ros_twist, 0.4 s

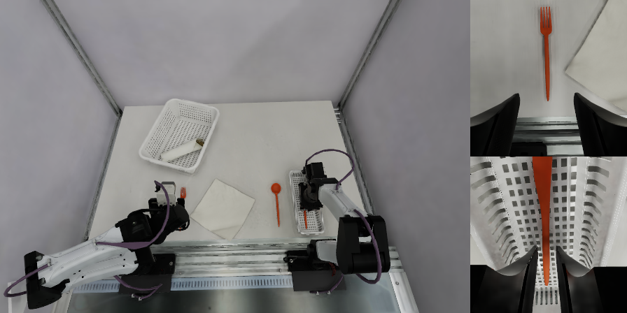R 198 -303 20, 22 -2 -98, -7 -100 0, 19. L 152 200 132, 71 0 -70, -1 -100 -1, 60. Camera -120 -27 983, 51 0 -86, -2 -100 -2

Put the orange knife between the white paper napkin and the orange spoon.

right_twist: {linear: {x: 0.002, y: -0.001, z: 0.000}, angular: {x: 0.00, y: -0.01, z: 0.00}}
right_gripper: {position: 0.020}
left_twist: {linear: {x: 0.000, y: 0.000, z: 0.000}, angular: {x: 0.00, y: 0.00, z: 0.00}}
left_gripper: {position: 0.060}
